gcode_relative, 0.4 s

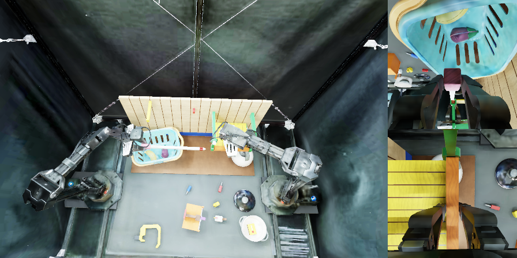R 189 -196 197, 0 -33 -94, -100 0 0, 20. L 185 240 195, 1 -66 -75, 100 0 2, 22. Camera -216 12 1228, 44 -1 -90, 2 -100 2

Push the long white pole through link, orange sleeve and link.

T1 G91 G1 X0.0 Y0.0 Z0.0 A0.0 B0.0 C0.0 S0.0
T2 G91 G1 X-0.8 Y-7.1 Z-0.5 A0.0 B0.0 C0.0 S0.0
